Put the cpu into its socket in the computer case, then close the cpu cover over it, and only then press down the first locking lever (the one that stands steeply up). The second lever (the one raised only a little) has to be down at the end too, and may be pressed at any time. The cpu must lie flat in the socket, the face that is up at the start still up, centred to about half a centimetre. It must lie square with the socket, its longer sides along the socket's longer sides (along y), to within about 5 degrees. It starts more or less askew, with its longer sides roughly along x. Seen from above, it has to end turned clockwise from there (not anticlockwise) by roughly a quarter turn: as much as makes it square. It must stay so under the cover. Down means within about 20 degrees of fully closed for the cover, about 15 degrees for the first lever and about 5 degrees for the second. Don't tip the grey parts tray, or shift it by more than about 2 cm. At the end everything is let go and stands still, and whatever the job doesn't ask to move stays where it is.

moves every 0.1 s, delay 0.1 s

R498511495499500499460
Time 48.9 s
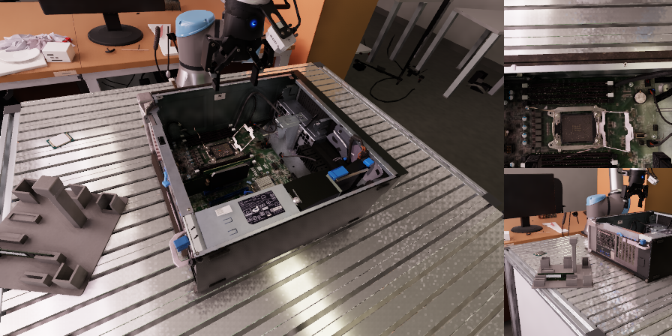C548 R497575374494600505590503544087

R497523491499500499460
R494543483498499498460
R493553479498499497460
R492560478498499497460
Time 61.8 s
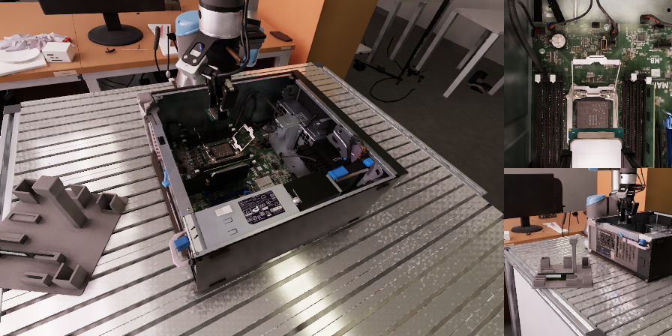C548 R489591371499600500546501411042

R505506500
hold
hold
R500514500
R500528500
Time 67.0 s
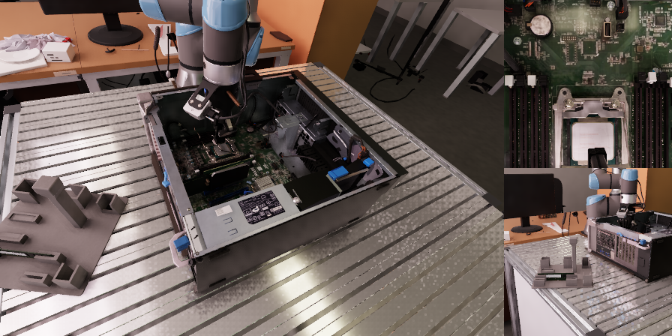C548 R489613370500600500546500411000

R495519498
R499509500
R499505500
hold
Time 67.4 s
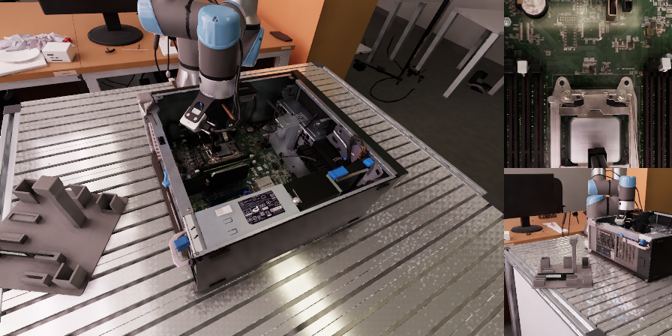C548 R487619369500600500546500411000

hold
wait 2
R496488499503500502500
R493476496506500504500
R478464489513501510500
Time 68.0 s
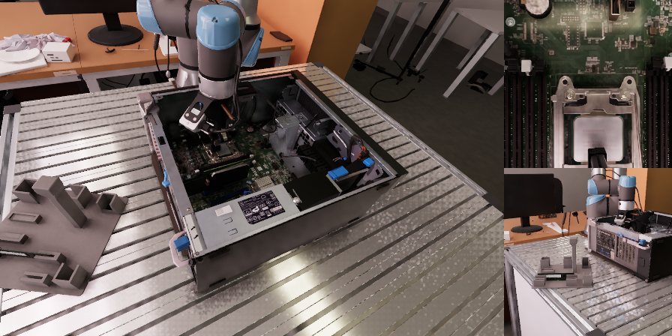C548 R486616369497600504546504411000

R466462485518501514500
R460468489519501515500
R465476495516501513500
R473492511511501510500
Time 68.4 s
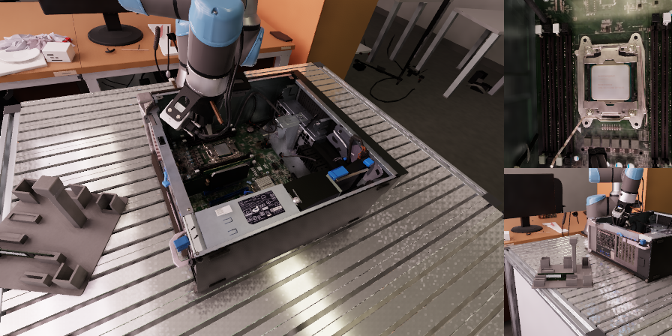C548 R475605365482596523542529414000

R479500521508501508500
R496503526505500504500
R510498521502500502500
R525497517
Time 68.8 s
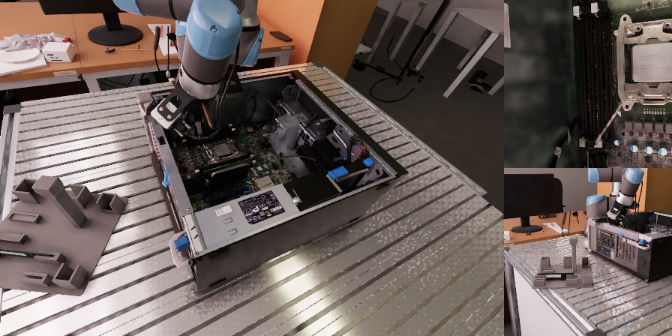C548 R470604372474591533539541417000

R530499517
R533506516
R531511516
R527520514
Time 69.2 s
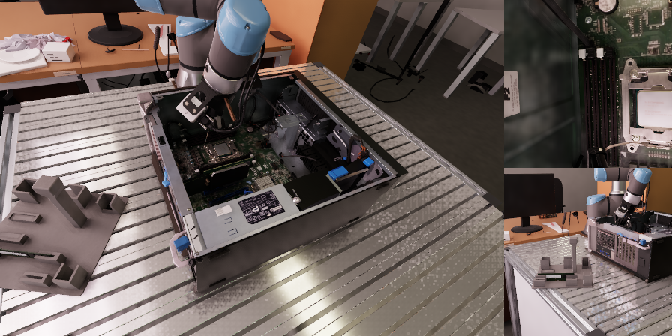C548 R482606379474591532539540417000

R523526512
R517529509
R512527506
R506521503
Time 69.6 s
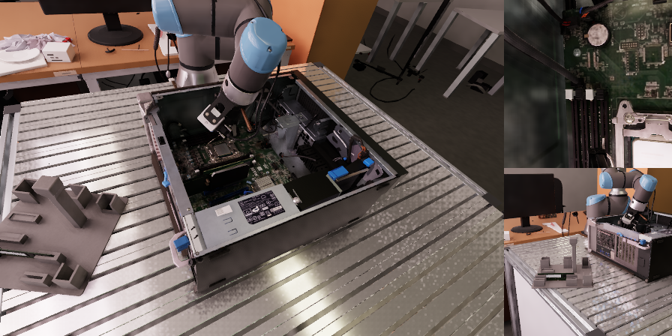C548 R488614382474591532539540417000

R503515501
R500507501
R500503501
R502491497
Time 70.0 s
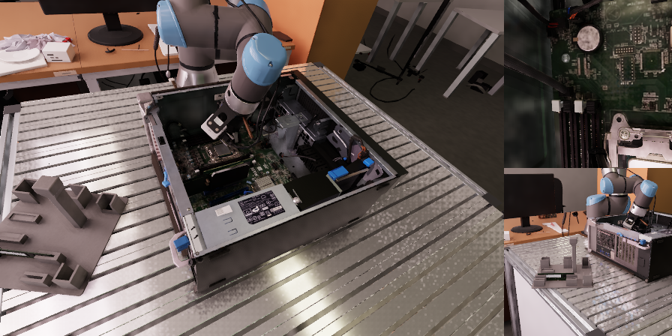C548 R489619383474591533539541417000

R503480493
R504475487496500496500
R502478485491499493500
R501481480484499487500
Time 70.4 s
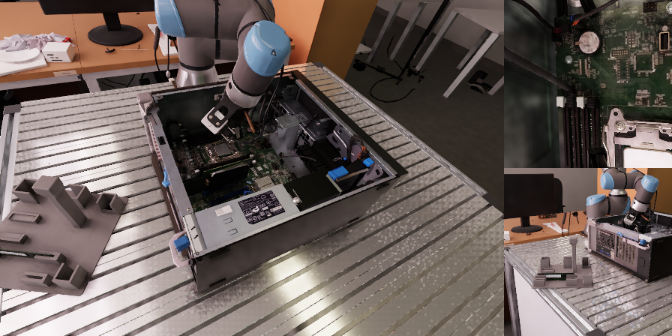C548 R490613380476592530540538416000

R500482478480499484500
R499485478479499484500
R499486481481499486500
R499492489489500492500
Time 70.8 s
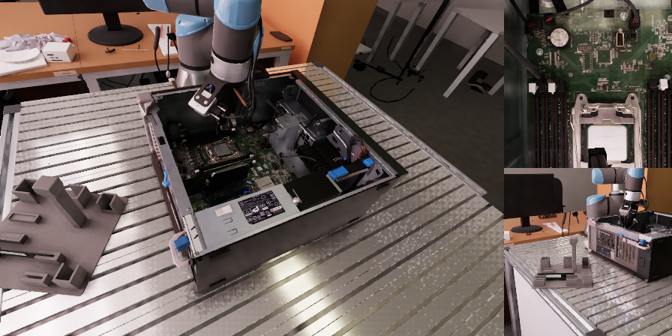C548 R490607373495600507545509411000

R500496495496500496500
hold
hold
hold
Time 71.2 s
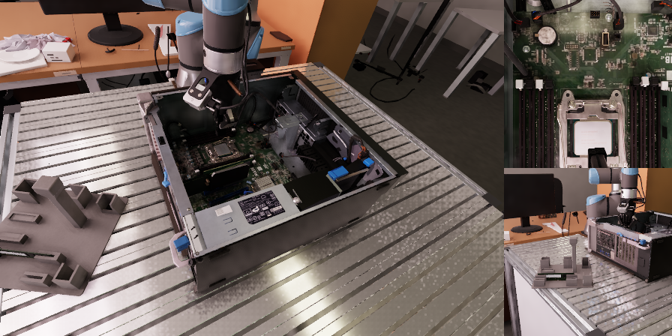C548 R490606371500600501546501411000

hold
R496485497500500500540
R493471494500500500540
R488447488499500500540
R485436486499500500540
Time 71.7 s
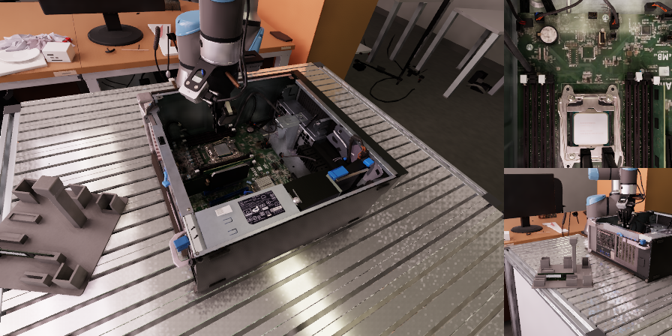C548 R488599369500600501546501411019

R485437486499500500540
R488449489500500500540
R494472494500500500537
R498488498500500500524
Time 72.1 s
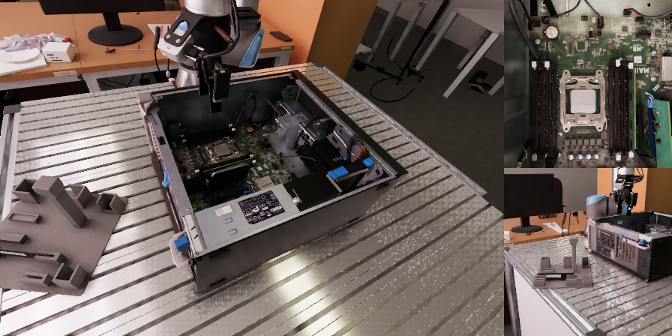C548 R484578365500600501546500411069

R500500500500500500512
hold
hold
hold
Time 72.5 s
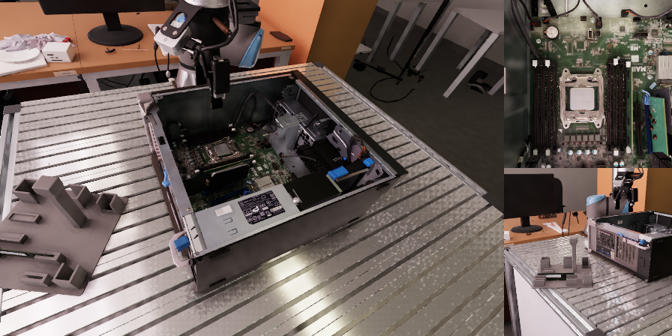C548 R483577364500600501546500411087

hold
hold
hold
hold
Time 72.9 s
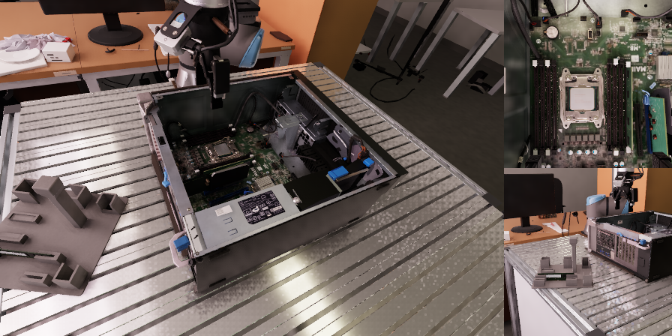C548 R483577364500600501546500411087

hold
hold
hold
hold
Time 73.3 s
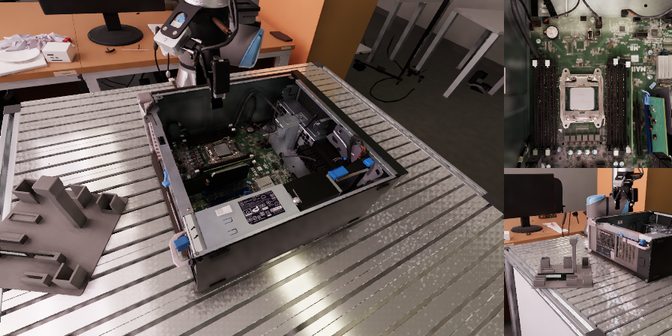C548 R483577364500600501546500411087

hold
hold
hold
hold
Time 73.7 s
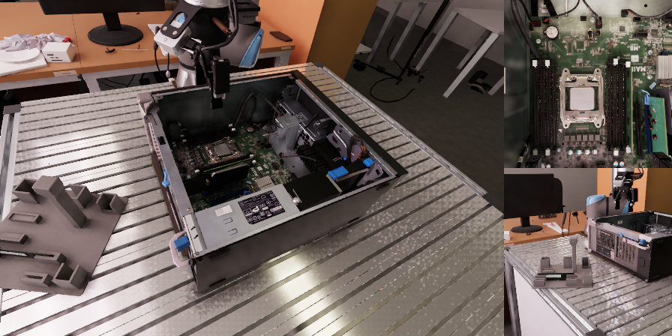C548 R483577364500600501546500411087

done
